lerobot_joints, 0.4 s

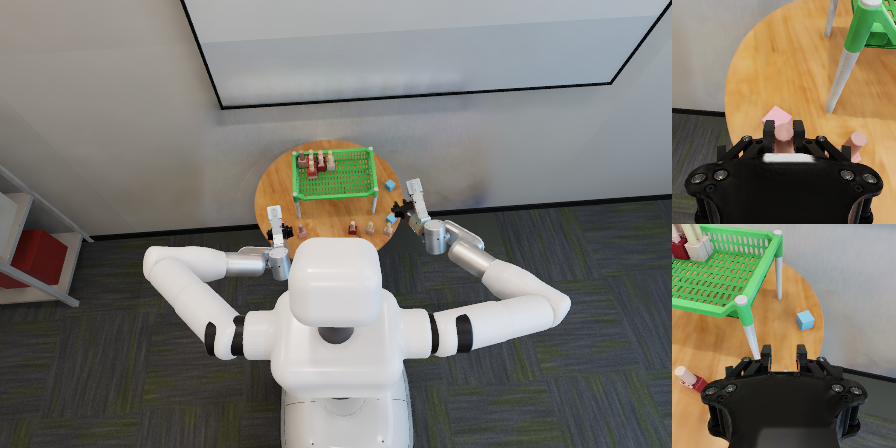R joints 44 67 -66 -113 80 17 -28, 508 -219 185, 80 23 -56, 28 -96 0, 23. L joints -73 47 118 -112 -94 -22 69, 464 201 115, 81 13 -57, 16 -99 -1, 15. Camera -194 -13 1340, 48 1 -88, -1 -100 -2
{"right_j1.pos": 43.6, "right_j2.pos": 66.5, "right_j3.pos": -65.6, "right_j4.pos": -113.5, "right_j5.pos": 80.3, "right_j6.pos": 16.7, "right_j7.pos": -28.4, "right_grip.pos": 33, "left_j1.pos": -73.3, "left_j2.pos": 47.4, "left_j3.pos": 118.3, "left_j4.pos": -112.2, "left_j5.pos": -94.4, "left_j6.pos": -21.6, "left_j7.pos": 68.9, "left_grip.pos": 21}

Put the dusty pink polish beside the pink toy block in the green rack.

{"right_j1.pos": 43.6, "right_j2.pos": 66.5, "right_j3.pos": -65.6, "right_j4.pos": -113.5, "right_j5.pos": 80.3, "right_j6.pos": 16.7, "right_j7.pos": -28.4, "right_grip.pos": 34, "left_j1.pos": -85.6, "left_j2.pos": 59.0, "left_j3.pos": 112.9, "left_j4.pos": -124.5, "left_j5.pos": -100.8, "left_j6.pos": -6.0, "left_j7.pos": 63.6, "left_grip.pos": 0}
